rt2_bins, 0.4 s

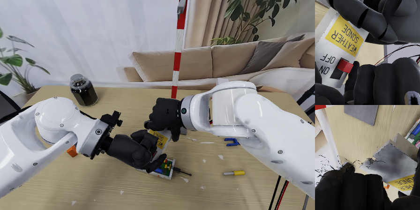R 431 -34 232, 5 2 -100, -57 -82 -4, 70, tips -15 -97 213, 2 -189 207, -4 -128 129, 4 -129 100, 23 -132 101. L 361 8 234, 62 -38 -69, -54 -84 -3, 67, tips -40 112 201, -22 198 197, -21 139 96, -6 135 87, 10 128 81. Camera 161 -12 621, 68 1 -74, 0 -100 -1

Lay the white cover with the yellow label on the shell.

0 128 128 128 128 128 128 186 128 128 128 128 128 128 128 128 128 128 128 128 128 128 128 128 127 129 128 128 128 11 121 123 127 119 138 128 128 128 128 128 128 128 128 128 128
